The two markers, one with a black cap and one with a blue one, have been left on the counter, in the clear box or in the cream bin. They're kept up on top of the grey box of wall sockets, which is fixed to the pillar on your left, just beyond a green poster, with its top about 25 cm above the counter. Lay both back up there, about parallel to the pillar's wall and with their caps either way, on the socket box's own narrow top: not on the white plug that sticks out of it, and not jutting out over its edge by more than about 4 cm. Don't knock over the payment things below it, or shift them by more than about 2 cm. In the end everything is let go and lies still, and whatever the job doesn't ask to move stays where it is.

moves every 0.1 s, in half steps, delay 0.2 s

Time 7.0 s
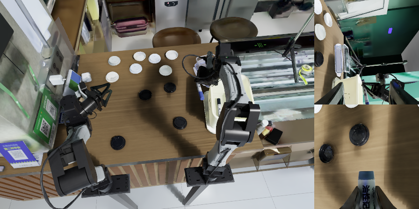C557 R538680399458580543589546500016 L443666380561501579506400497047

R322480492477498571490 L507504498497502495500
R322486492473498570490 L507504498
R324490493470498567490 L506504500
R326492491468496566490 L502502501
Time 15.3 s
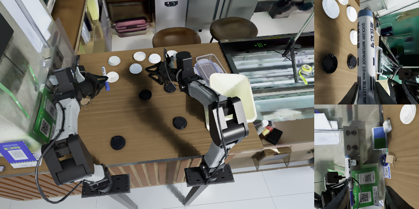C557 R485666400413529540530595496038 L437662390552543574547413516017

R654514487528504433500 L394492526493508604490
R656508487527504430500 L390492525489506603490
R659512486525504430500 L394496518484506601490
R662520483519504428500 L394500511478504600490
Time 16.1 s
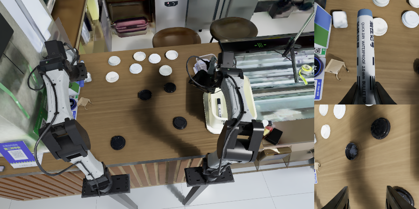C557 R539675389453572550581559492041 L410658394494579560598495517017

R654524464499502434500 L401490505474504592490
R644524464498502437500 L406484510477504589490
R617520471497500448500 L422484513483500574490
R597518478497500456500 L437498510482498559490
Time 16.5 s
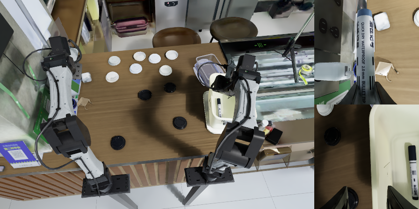C557 R562677385477581554593534488042 L398657395464576554593536512017

R560520485495498472500 L462510504484498537490
R531526485491498485500 L480518499486498521490
R511526489489498493500 L492524500489498510490
R507526489491498496500 L497522503493498504490
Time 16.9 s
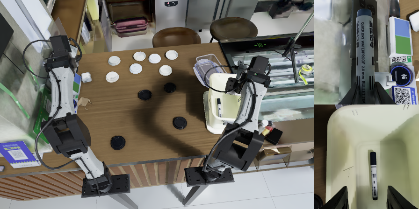C557 R580676383498582557599511487042 L387651398440560553575566509017

R504526491492500498500 L499520504
R504526491492500500500 L501520504
R504522493494500500500 L501520504
R503516495 L499516504
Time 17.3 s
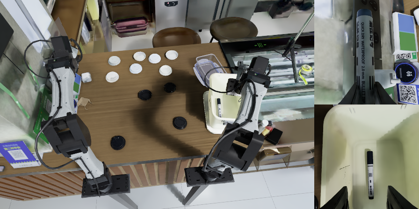C557 R580676382500583556599509488042 L386651397438560551572569508017

R501512496 L499510504
R500508500 L499504502
hold
hold
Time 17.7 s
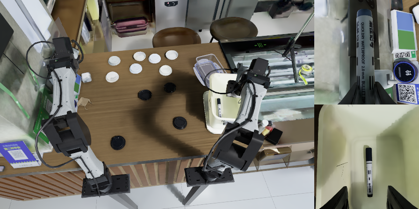C557 R581678381500584555599508488042 L386653398438561550572569507017

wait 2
R495534503493500504500 L476500504
R491566504488500507500 L454500509501500498490
R490600516488500507500 L422498515501500496490
R491616527490502508500 L396488518
R488620536492500508500 L398480519505504497490
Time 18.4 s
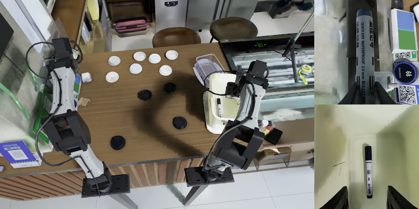C557 R581685382499585553599509488042 L383656399438562548573568507017

R486620536492500508500 L410480520505506497490
R488616538494500507500 L438494517503508497490
R488612538494500507500 L458508510501510496490
R487598532497502505500 L470506511504508499490
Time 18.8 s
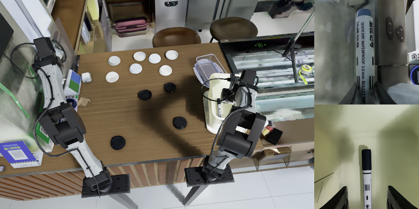C557 R581705389497586551599510488042 L367658401437563545574567509017

R487586526 L472500513508508502490
R490564522499502502500 L480502505504506501490
R493552525502500501500 L488510497
R490544508497500503500 L491510496
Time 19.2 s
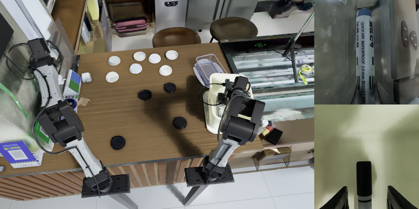C557 R581719394497586552599511488042 L362659403438562548574567510017

R484544492490500506500 L492506498
R483532487490500506500 L490504497
R483532487490500506500 L490504497
R483532487490500508466 L492502498
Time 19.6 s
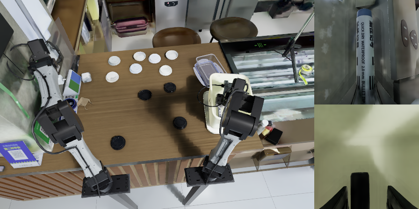C557 R582725397498584554599510488042 L362659403438562549574567509017

R483532487488500507466 L496500499
R481530487490500508484
R481528487490500508490
R481528487490500508490
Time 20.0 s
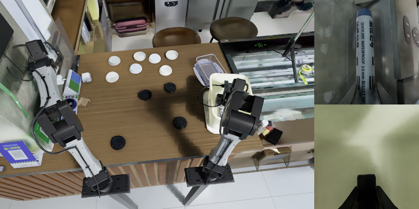C557 R582725398498584554599510488018 L361660403439563549575566508017

R481528487490500508490
R481528487490500508490
R481528487490500508490
R481528487490498506490
R481528487490498506490
R481528487490498506490
R481528487490498506490
R481528487490498506490
R481528487490498506490
R481528487490498506490
R481528487490498506490
R482526489490498506490 L500498500502500501514
R484524492493498504490 L500498500502500501511
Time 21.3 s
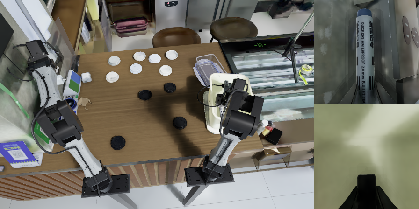C557 R582725398498584554599510487018 L361660403440563549575566507017

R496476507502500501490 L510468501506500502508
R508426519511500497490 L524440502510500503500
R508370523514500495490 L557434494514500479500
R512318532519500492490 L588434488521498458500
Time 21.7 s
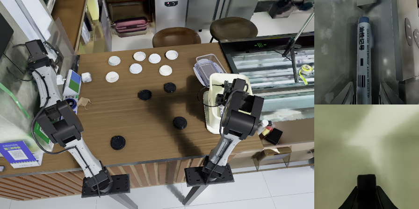C557 R582725397498585553599510487018 L361660403439562550575566508028

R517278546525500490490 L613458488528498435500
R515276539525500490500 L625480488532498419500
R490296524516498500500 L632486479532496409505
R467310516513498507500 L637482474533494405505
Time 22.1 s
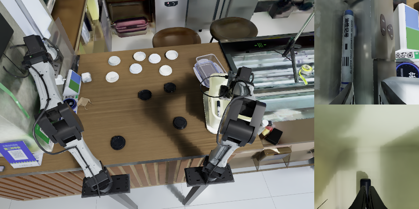C557 R582705397497586551599511487005 L371658398454575548588547510028

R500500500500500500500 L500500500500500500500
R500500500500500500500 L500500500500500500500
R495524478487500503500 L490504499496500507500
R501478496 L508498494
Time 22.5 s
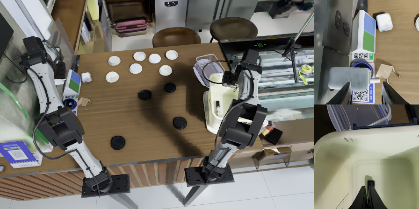C557 R581689399496585552599512488005 L383659397476581554597519515032

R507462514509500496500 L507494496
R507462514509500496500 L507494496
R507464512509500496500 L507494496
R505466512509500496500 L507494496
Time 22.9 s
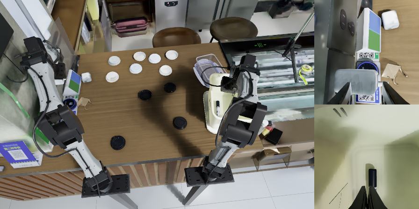C557 R580694396494589546598514487005 L381660397474581553597521515032

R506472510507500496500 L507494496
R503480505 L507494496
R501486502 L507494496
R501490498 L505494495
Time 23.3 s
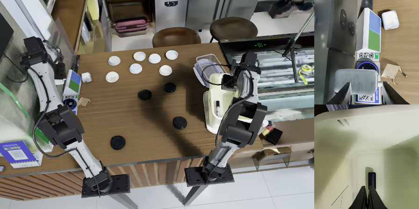C557 R580691397495588548598513487005 L381660397474581553597521515032

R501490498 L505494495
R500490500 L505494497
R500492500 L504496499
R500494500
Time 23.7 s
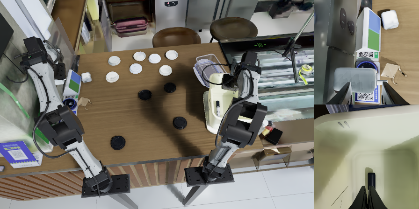C557 R580690397495587548598513487005 L382660396474581553597521516032

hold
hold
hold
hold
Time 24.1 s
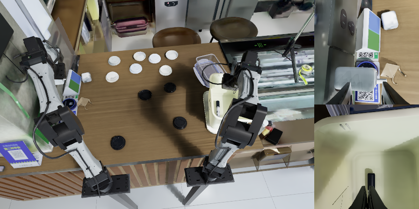C557 R581689397496587549598512487005 L382659396474581553597521516032

R496532491493500502509
R491560479486500505509
R488602474482500506519
R487634470478502507514
R487646470478502507519
R487654470475502508513
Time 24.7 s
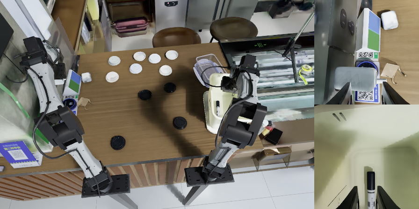C557 R580693396496588548598512487021 L382659396474581553597521516032

R487644470475502508511
R485630471480502507505
R487606480486502505500
R488594484490502506500
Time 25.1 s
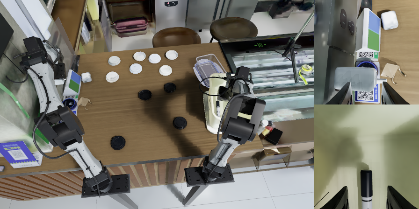C557 R580712394495590543598512485043 L382659396474581553597521516032

R484586475486502507500
R479582463479502509500
R481568464481502509500
R483554471483502508500
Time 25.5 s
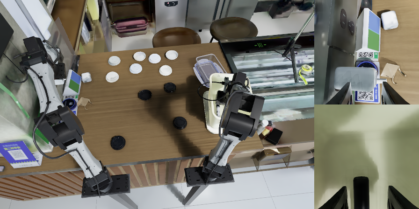C557 R581720395496590544598511485044 L382659396474581553597521516032

R484546475486502507464
R485544477488502507464
R485544477488502507484
R485544477488502507492
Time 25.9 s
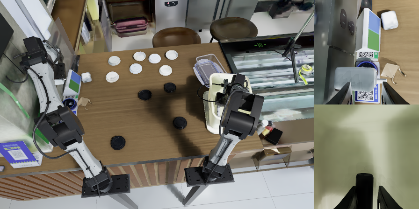C557 R580723393495591541598512485020 L382659396474581553597521516032

R485544477488500507492
R485542477488500507492
R485542477488500507490
R485542477488500507490
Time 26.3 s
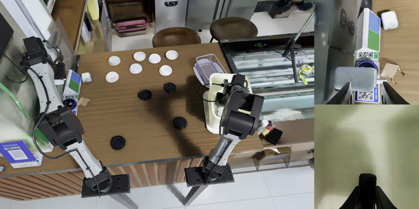C557 R580723393495591541598512484017 L382659396474581553597521516032

R485542477488500507490
R485542477488500507490
R485542477488500507490
R485542477488500507490
R485542477488500507490
R485542477488500505490
R485542477488500505490
R486542476486500507490
R486542476486500507520
R485542477486498505520
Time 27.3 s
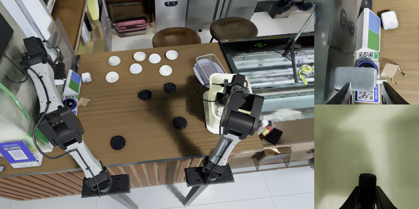C557 R580723393495591541598512484017 L382659396474581553597521516032

R489540480487498501514
R493530486491498496500
R493530486491500496500
R494530484490500497500
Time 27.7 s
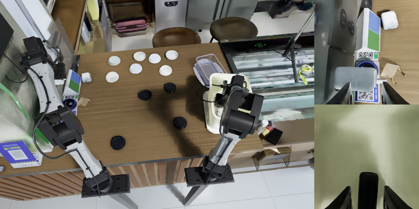C557 R579725393495592539598512484035 L382659396474581553597521516032

R494530482489500501500
R494528482491500502500
R494528484491500502500
R494528482491500502500
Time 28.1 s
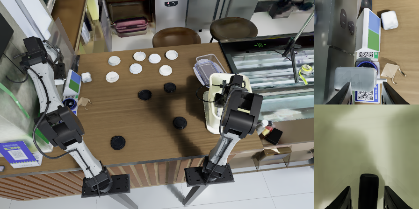C557 R579725393497592539598510484035 L382659396474581553597521516032

R494528482491500502500
R494528482491500502500
R494528482491500502472
R494528482491500502472
R492528483491500504488
R492526483491500504490
R492526483491500504490
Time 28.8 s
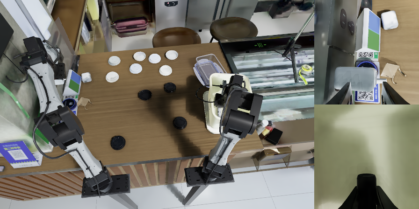C557 R580725393497592539598510484018 L382659396474581553597521516032

R491526485491500504490
R492526483491500504490
R491526485491500504490
R491526485491500504490
R491526485491500504490
R491526485491500504490
R491526485491500504490
R491526485491500504490
R491526485491500504490
R491526485491500504490
R491526485491500504490
R499480504500500500490 L520488489
R507432520511500497490 L539476477
R509378527514500495490 L580470455507500481500
R512328534518500494490 L613456439517500465500
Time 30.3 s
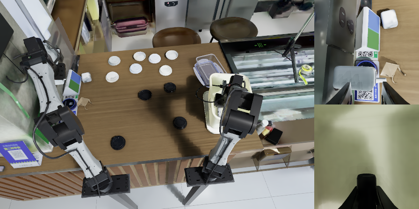C557 R580725393497592539598510484018 L382660396474581552597520515032

R515290543525500492490 L627466434526496441506
R515284539525500492490 L631482442528496425506
R493302525519498499490 L632502454527496412505
R473316516515496506490 L629506464528496408500
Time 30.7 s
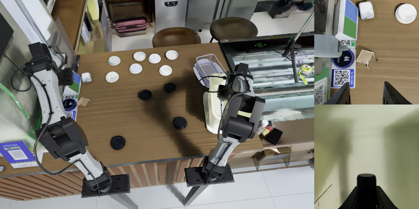C557 R580705393496593536598510484018 L399659385490583555599501516036

R418360505512492526490 L626502463529494406500
R371400503509488544490 L625494458527494404500
R338440496505484559490 L626494455526494401500
R327446498505486566490 L624496454522494400500
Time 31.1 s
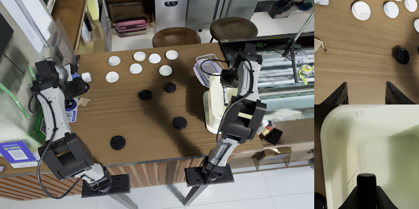C557 R573683393490593535598516487018 L418665378523572565589458516039

R324448499507488568490 L617496456522496402506
R322452492503488569490 L612492461519498406506
R323454489500488570490 L593480471516504424500
R326454485498488572490 L570474477512506439500
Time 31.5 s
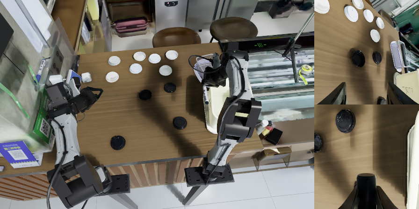C557 R546681393460586531590543494018 L434666373545542579563423505043

R327454481496490571490 L540478488504504460500
R330454478491490572490 L523490490495502474500
R331454474487488571490 L512494493493502486500
R337458474482488570490 L510490494500502494500
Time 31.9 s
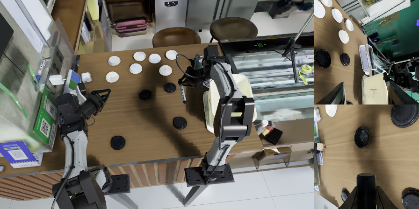C557 R518680395433569528572569501018 L443664371554520582540409496045

R339462474478488569490 L509490496
R343470477472488565490 L509490496
R344480482469486562490 L507494498
R345496490464484559490 L504494499
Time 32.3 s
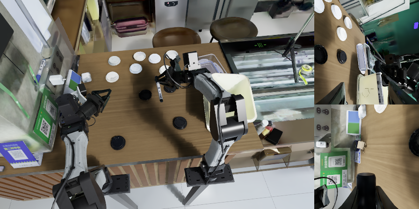C557 R489674396412540525544589512018 L444664370555520581536407498045

R359502494465484553490 L502498499
R371500497467484547490
R399486498477486541490
R420464506488490538490
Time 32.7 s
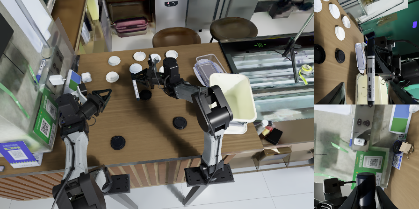C557 R463669397402510516513597518018 L445663370555519581536407497045

R456454511493498525490
R482458514496502514490
R496464515500504508490
R498466514504504507490
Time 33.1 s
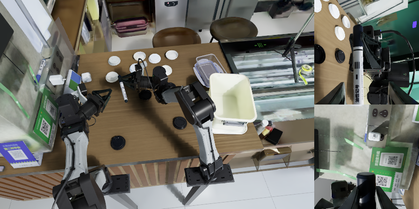C557 R448670394401491507492599511018 L445663370555519581536407497045

R497468512507504506490
R497472512507502506490
R499476510505502505490
R500488506
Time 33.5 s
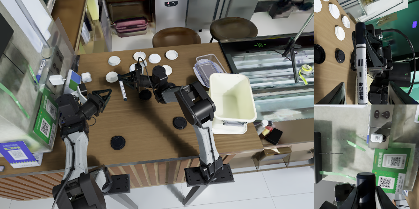C557 R448668395401490508490599510018 L445663370555519581536407497045

R501498504
hold
hold
hold
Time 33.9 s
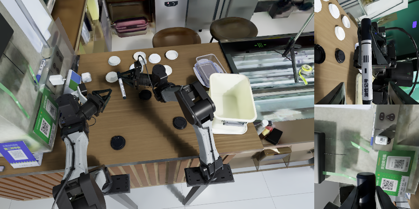C557 R447665396401488509489599511018 L445663370555519581536407497045

hold
L518512519496502499500
L536524536490502497500
L548534560488498497500
L544532576490492497500
L529518570496488499500
L513504561499486498500
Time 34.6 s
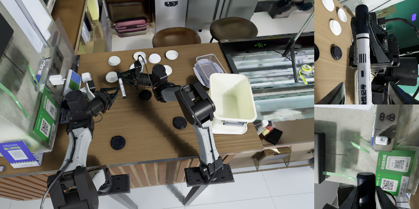C557 R447665396401488509489599511018 L454665375561519577536407494045

L497490545501486498500
L490486530501488498500
L488478524502490499500
L491476520504492499500
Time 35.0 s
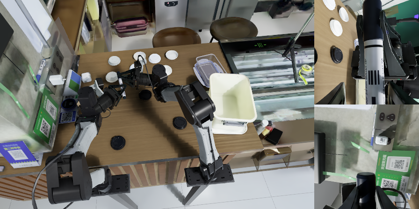C557 R447665396401488509489599511018 L458670382559520578536407497045

L491476518502494499500
L492478516
L492482514
L496494509
